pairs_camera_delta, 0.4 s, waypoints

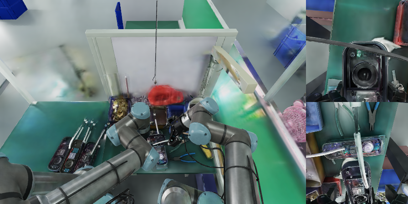R 62 179 835, -54 54 65, 2 78 -63, 88. L -51 227 886, 0 63 78, -15 -77 62, 74. Camera 980, 0 -63 -78

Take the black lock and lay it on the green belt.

R: position x=+0 y=+0 z=+0 | L: position x=+46 y=-5 z=+3 rotation rx=+0.0 ry=+4.9 rz=+6.0 grip=-23
